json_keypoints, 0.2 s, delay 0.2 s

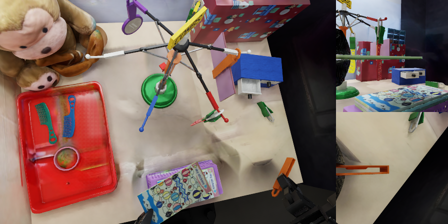R 131 -387 83, 44 -43 -79, -69 -72 0, 14. L 140 125 164, 73 -68 0, 0 0 -100, 6. Camera 325 142 731, 16 -19 -97, -15 -97 17
{"right": {"points": [77.4, -336.1, 177.4, 142.4, -375.1, 82.8, 119.0, -399.6, 82.9]}, "left": {"points": [52.9, 207.5, 164.9, 140.4, 125.5, 151.6, 140.4, 125.4, 177.2]}}

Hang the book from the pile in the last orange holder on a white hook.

{"right": {"points": [80.2, -330.0, 196.2, 148.0, -339.8, 97.2, 136.5, -355.6, 93.0]}, "left": {"points": [53.0, 207.6, 164.9, 140.4, 125.4, 154.4, 140.4, 125.4, 174.4]}}
